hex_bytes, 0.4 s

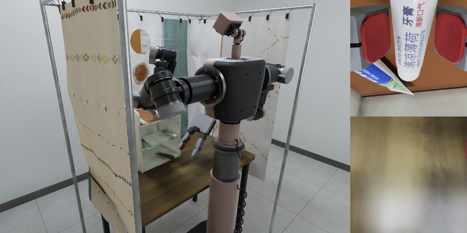R 74 684 1227, -50 75 -42, -65 -1 76, 106. L -107 439 1274, -23 85 47, -91 -2 -42, 24. Camera 805, 0 34 94, 100 0 0

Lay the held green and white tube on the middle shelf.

800800800800800800000A7461D6679F873AE0FC70
